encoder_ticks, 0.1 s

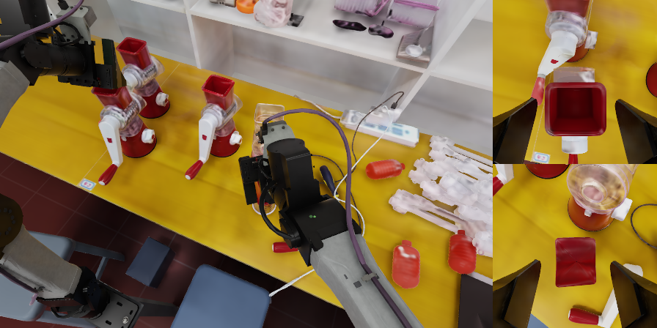R joints 43 106 88 -20 4 3, 383 36 172, 62 49 -61, 61 -79 0, 80. L joints 26 102 102 -42 11 8, 441 495 253, 75 15 -64, 21 -98 2, 87. Camera 113 -26 701, 46 20 -86, 40 -92 0
2542,3255,3050,1824,2096,2085,80,2345,3206,3214,1575,2174,2140,87

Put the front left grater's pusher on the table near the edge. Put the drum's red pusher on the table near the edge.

2533,3289,2997,1894,2071,2064,80,2338,3191,3144,1628,2158,2136,87
